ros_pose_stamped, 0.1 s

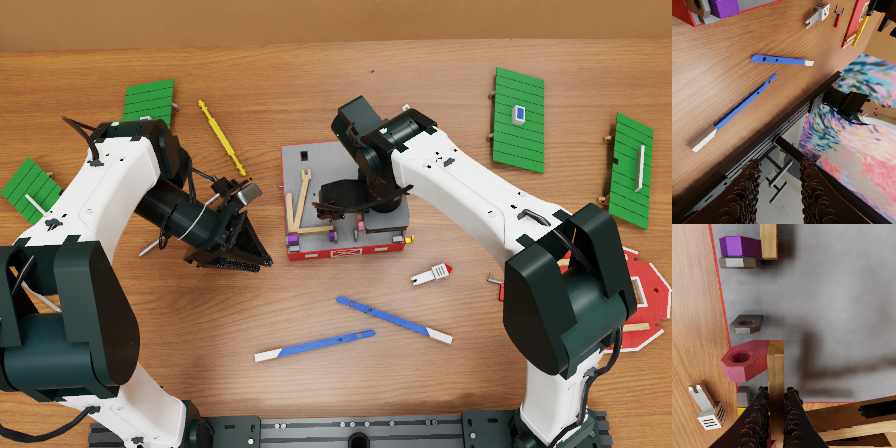R 340 -41 88, 2 1 -100, 100 7 2, 8. L 243 143 162, -37 -72 -59, 5 -65 76, 25. Camera 67 33 789, 35 0 -94, -2 -100 0
right_pose: {position: {x: 0.3400, y: -0.0407, z: 0.0878}, orientation: {x: 0.680, y: 0.733, z: 0.010, w: 0.007}}
right_gripper: {position: 0.0079}
left_pose: {position: {x: 0.2425, y: 0.1426, z: 0.1621}, orientation: {x: 0.889, y: -0.059, z: -0.181, w: 0.416}}
left_gripper: {position: 0.0247}

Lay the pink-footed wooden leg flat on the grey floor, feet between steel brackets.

right_pose: {position: {x: 0.3375, y: -0.0396, z: 0.0877}, orientation: {x: 0.680, y: 0.733, z: 0.010, w: -0.002}}
right_gripper: {position: 0.0000}
left_pose: {position: {x: 0.2424, y: 0.1424, z: 0.1622}, orientation: {x: 0.889, y: -0.059, z: -0.181, w: 0.415}}
left_gripper: {position: 0.0241}
